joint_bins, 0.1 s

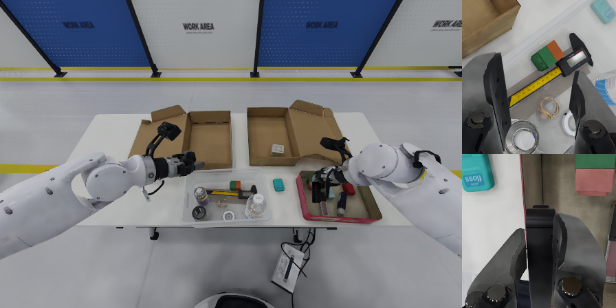R joints -41 -41 42 -87 -12 29 65, 504 -267 115, 32 24 -92, -6 -96 -27, 17. L joints 18 -32 -5 -96 -7 -6 -22, 517 138 208, 50 -68 -54, -58 -73 38, 40. Camera 214 24 682, 58 2 -82, 1 -100 -1

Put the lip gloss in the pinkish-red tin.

129 127 122 127 119 131 128 22 131 132 123 123 132 137 124 87
